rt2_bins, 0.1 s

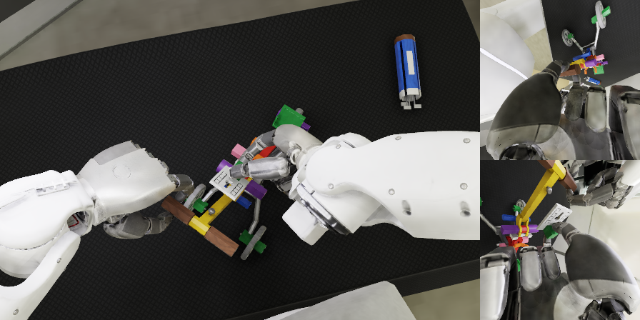R 398 28 273, 3 79 -61, -44 56 70, 13, tips -39 -86 193, -38 -107 194, -20 -77 100, 0 -78 94, 18 -84 82. L 363 130 277, -14 -25 -96, 72 -69 7, 16, tips -41 84 191, -41 109 192, -22 77 101, -3 78 96, 16 84 85. Camera 239 62 940, 25 -6 -97, -24 -97 0

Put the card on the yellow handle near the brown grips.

0 123 133 127 128 134 127 255 128 128 128 128 128 128 128 128 128 128 128 128 128 128 128 128 128 128 128 128 128 255 128 128 128 128 128 128 128 128 128 128 128 128 128 128 128
